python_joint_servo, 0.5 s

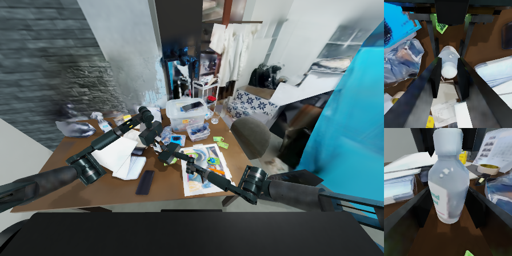R joints -60 114 41 -27 136 17 -130, 566 247 48, 44 86 -26, 89 -46 -1, 44. L joints -131 -79 143 -88 -39 105 64, 567 251 108, 0 0 -100, -89 45 0, 21. Torso joints 59. Base. Camera 108 2 721, 71 0 -70, 0 -100 0
right.servo_j([-1.047, 1.983, 0.707, -0.480, 2.367, 0.297, -2.267])
right.gripper.move(0.044)
left.servo_j([-2.283, -1.374, 2.491, -1.535, -0.686, 1.825, 1.111])
left.gripper.move(0.021)
torso.move(0.059)
base.move(0.000, 0.000, 0.000)

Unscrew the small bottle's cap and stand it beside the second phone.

right.servo_j([-1.048, 1.985, 0.711, -0.476, 2.371, 0.300, -2.275])
right.gripper.move(0.034)
left.servo_j([-2.233, -1.435, 2.404, -1.538, -0.587, 1.886, 0.585])
left.gripper.move(0.009)
